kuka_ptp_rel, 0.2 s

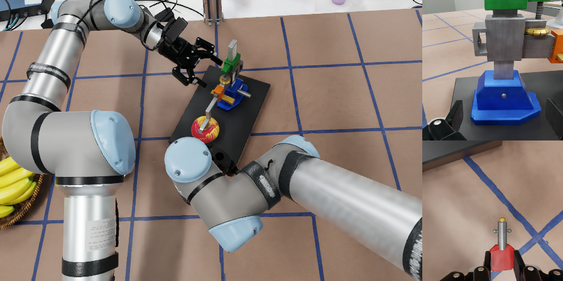R joints 126 -72 115 -134 -90 78, 341 41 51, 0 0 -100, -66 -75 0, 28. L joints -92 -160 -29 -138 35 151, 705 -1 97, -50 -81 -31, -85 53 0, 89. Camera 171 -20 808, 41 4 -91, -2 -100 -5

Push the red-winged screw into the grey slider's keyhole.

R: PTP_REL {A1 -0.35, A2 0.04, A3 -0.36, A4 0.37, A5 0.04, A6 0.82}
R: GRIP(0.1)
